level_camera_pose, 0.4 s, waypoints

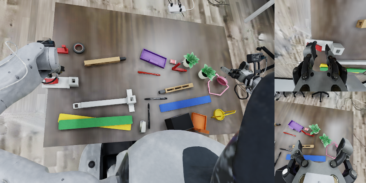R 657 608 335, -21 56 80, 97 0 25, 121. L -198 802 287, -4 98 18, 99 2 15, 25. Camera 875, 25 94 25, 97 -26 0
R664652334479556580597500525121 L451700322496598518599502515025

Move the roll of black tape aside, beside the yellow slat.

L470705359479593531583500556026
